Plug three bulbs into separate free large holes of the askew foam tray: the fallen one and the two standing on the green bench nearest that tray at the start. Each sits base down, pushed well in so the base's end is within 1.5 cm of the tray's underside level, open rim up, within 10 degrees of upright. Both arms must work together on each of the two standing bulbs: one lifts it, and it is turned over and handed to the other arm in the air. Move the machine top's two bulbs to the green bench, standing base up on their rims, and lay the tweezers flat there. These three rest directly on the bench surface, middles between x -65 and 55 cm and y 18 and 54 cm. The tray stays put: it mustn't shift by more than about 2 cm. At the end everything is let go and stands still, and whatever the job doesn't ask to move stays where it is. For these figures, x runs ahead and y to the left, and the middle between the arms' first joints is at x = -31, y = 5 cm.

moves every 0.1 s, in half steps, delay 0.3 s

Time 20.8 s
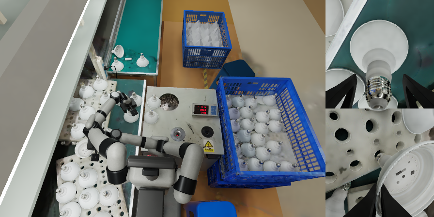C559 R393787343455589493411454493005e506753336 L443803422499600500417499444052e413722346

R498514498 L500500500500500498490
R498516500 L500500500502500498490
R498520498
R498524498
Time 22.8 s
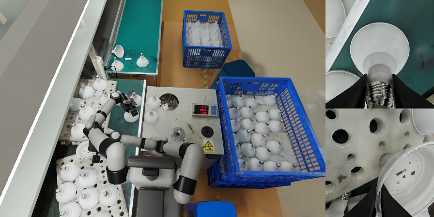C559 R392795343455589493411454493005e505753335 L443803423500600500417500444031e413722346

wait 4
R500502500500498500525
R500500500500498500525
R514472501500500500519 L500476500
R526442503 L500450502
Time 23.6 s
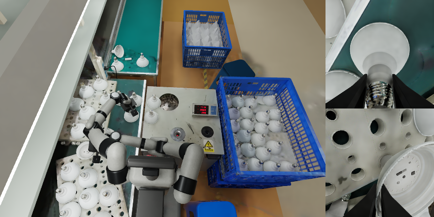C559 R392796343455589493411454492008e506754335 L443803423500600500417500444031e413722346

R524420505 L496436502
R518418507 L492426508
R510448501 L494452506
R504482502 L494480504
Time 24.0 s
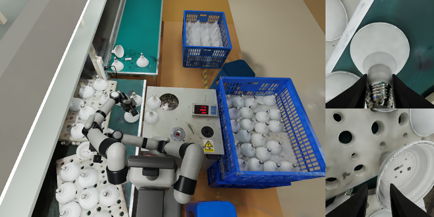C559 R395789342454588492412454492028e508754335 L444799421501600499417500445031e412721345

R506504502 L498496500
R506504500 L498500500
hold
hold
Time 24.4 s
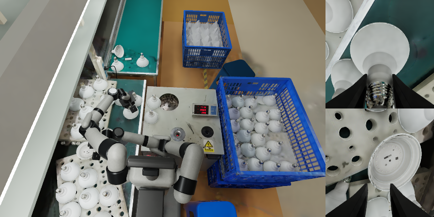C559 R396780343453588493412453492028e509753337 L444791423501600501417501445031e410716345

hold
hold
R504504500496500500500e504502500
R512514503488498505500e516510499
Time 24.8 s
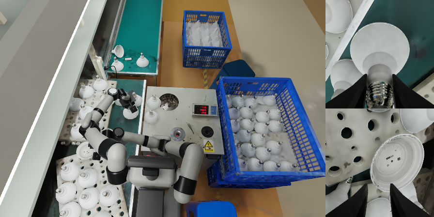C559 R397781343454589493412454492028e510754337 L443791423500600501417501445031e410716345

R524526509477498511500e532522496
R541536514465498518500e550534492
R557538519455500524500e563540485
R574534530450506533500e577544480
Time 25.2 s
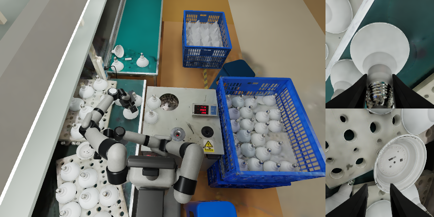C559 R399782344453587487412452494028e512755337 L443791423500600501417501445031e410716345

R590524544450514541500e589544474
R611514563452520548500e598540467
R636500579457526554500e602534461
R661486594465534556500e606526455
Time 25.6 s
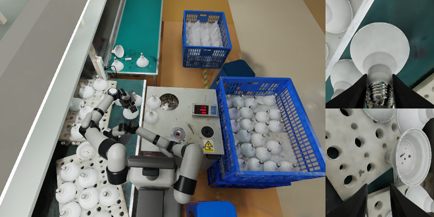C559 R411788350436568464424436513028e525762334 L443791423500600501417501445031e410716345

R683474595475540555500e608516451
R697460590485542555500e604506451
R706452580495540552500e594496453
R701446564504538546500e582490456
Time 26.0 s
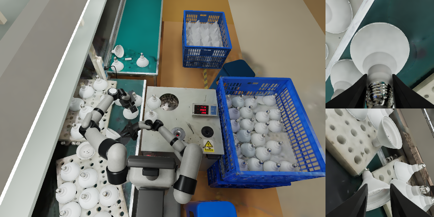C559 R440784368410526466460420545028e545767327 L443791423500600501417501445031e410716345

R682446543508534538500e572486458
R653448524509526530500e558486465
R613456510509518522500e541488474
R566472503507510512500e523492485
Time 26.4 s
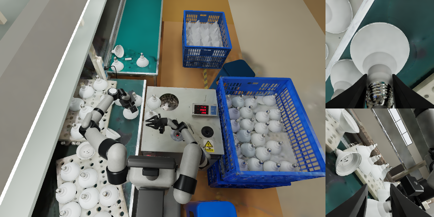C559 R481773385401491493504414551028e563767319 L443791423500600501417501445031e410716345

R524488497504504506500e510498494
R504498496
R500500496
R498500496
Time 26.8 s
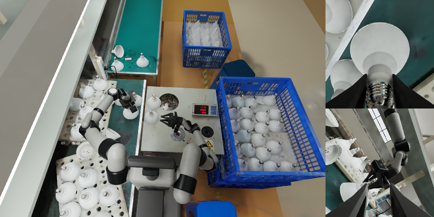C559 R501765388402479504520413545028e571764314 L443791423500600501417501445031e410716345

hold
hold
hold
hold
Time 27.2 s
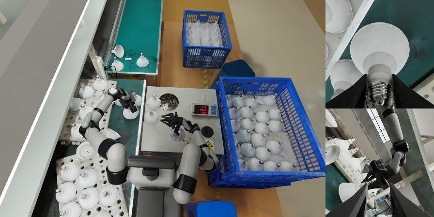C559 R501765388402479504521413545028e571764314 L443791423500600501417501445031e410716345

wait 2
L504500500e500502500
L512504497502502492490e496506498
L526510495505504480490e492514492
L544514492508506468490e485524487
